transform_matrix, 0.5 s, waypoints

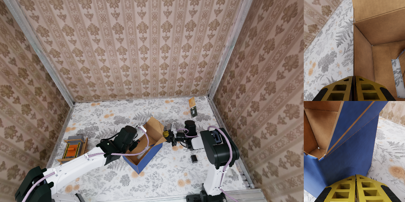R 344 -121 94, 26 94 -23, 96 -28 -4, 0. L 316 46 182, 73 -25 -64, -62 -63 -46, 3. Camera -89 -35 896, 67 -4 -74, -7 -100 -1
right matrix: 0.098 0.960 0.262 0.344 0.208 -0.277 0.938 -0.121 0.973 -0.038 -0.227 0.094; gripper: 0.000
left matrix: 0.288 -0.623 0.727 0.316 -0.732 -0.632 -0.252 0.046 0.617 -0.460 -0.639 0.182; gripper: 0.003

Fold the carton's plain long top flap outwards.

right matrix: 0.060 0.964 0.258 0.343 0.199 -0.265 0.943 -0.119 0.978 -0.006 -0.208 0.105
left matrix: 0.288 -0.624 0.726 0.316 -0.733 -0.632 -0.253 0.046 0.616 -0.460 -0.639 0.182; gripper: 0.000
